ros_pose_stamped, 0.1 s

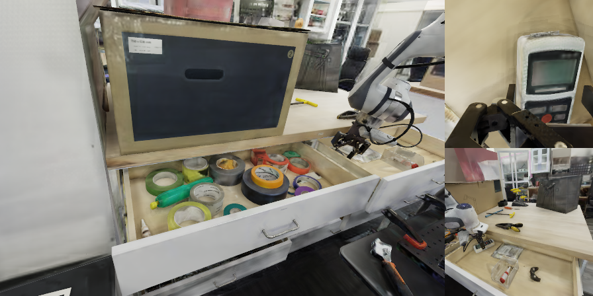R 524 -126 -116, 18 15 -97, 45 86 22, 75. Camera 33 704 313, 78 -41 -48, -42 -90 9
pose: {position: {x: 0.5243, y: -0.1256, z: -0.1157}, orientation: {x: 0.243, y: 0.963, z: 0.096, w: 0.071}}
gripper: {position: 0.0755}

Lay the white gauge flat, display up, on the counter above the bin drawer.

pose: {position: {x: 0.5275, y: -0.1274, z: -0.1321}, orientation: {x: 0.236, y: 0.966, z: 0.085, w: 0.068}}
gripper: {position: 0.0757}
